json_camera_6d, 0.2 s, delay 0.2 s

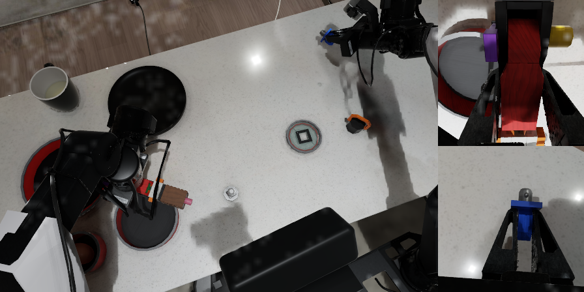R 302 -291 802, -58 -29 76, 68 -69 25, 12. L -185 78 629, -20 26 94, 29 -90 31, 34. Camera 718, 0 -32 -95
{"right": {"position": [0.302, -0.291, 0.802], "rotation": [-0.455, -0.660, -0.598, 0.676, -0.693, 0.252], "gripper": 0.012}, "left": {"position": [-0.185, 0.078, 0.629], "rotation": [-0.935, -0.341, -0.100, 0.295, -0.902, 0.315], "gripper": 0.034}}

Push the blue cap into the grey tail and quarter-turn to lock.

{"right": {"position": [0.305, -0.293, 0.801], "rotation": [-0.456, -0.655, -0.603, 0.674, -0.696, 0.247], "gripper": 0.000}, "left": {"position": [-0.185, 0.078, 0.629], "rotation": [-0.935, -0.341, -0.100, 0.295, -0.902, 0.315], "gripper": 0.000}}
